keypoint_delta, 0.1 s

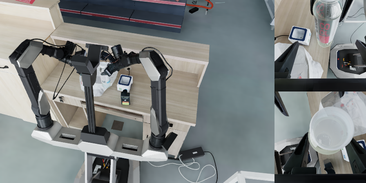R -199 807 846, -69 65 33, 43 0 90, 57. L -279 808 857, 86 50 -7, -9 1 -100, 106. Camera 1112, 0 77 64, 100 0 0

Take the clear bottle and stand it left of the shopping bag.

R500499500517500536482500464 L519510497500501501498503501
